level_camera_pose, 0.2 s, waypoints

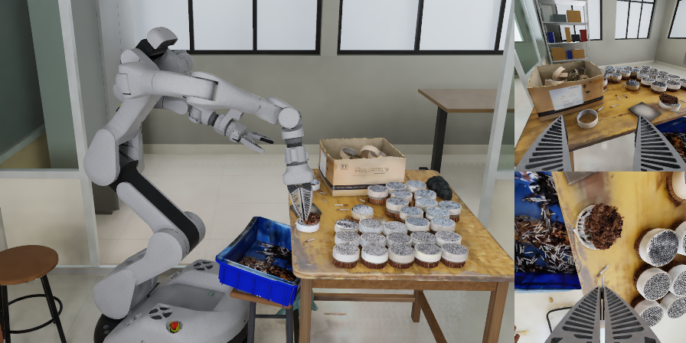R 159 753 1620, 14 95 -27, 96 -20 -18, 3. L 40 660 2115, 88 38 -30, -33 1 -95, 119. Camera 843, 0 34 94, 100 0 0
R540688655514595473596480482003 L510665779588538470467501405119

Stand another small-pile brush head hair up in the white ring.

R540685661522591466597478503000
